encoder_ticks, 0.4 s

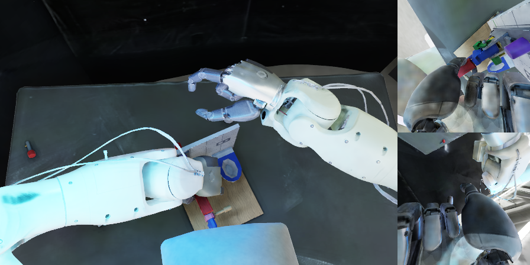R joints 93 -47 2 100 -66 -7 6, 473 34 391, -4 86 -51, -90 -25 -35, 37, tips -44 -72 200, -40 -116 199, -20 -77 98, -1 -80 91, 17 -86 81. L joints 118 -37 -34 116 -112 24 12, 323 42 169, 3 24 -97, 39 -90 -21, 25, tips -45 81 195, -44 115 195, -20 75 101, 1 78 94, 18 84 83. Camera 176 51 1037, 33 -2 -94, -6 -100 0
3104,1509,2067,3188,1298,1968,2111,37,-44,-72,200,-40,-116,199,-20,-77,98,-1,-80,91,17,-86,81,3391,1631,1656,3373,775,2318,2184,25,-45,81,195,-44,115,195,-20,75,101,1,78,94,18,84,83

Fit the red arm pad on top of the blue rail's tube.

3104,1509,2067,3188,1298,1968,2111,40,-44,-72,200,-40,-116,198,-20,-77,98,-1,-80,91,17,-86,81,3394,1628,1652,3397,758,2329,2139,0,-45,81,195,-44,115,195,-20,75,101,0,78,94,18,84,83
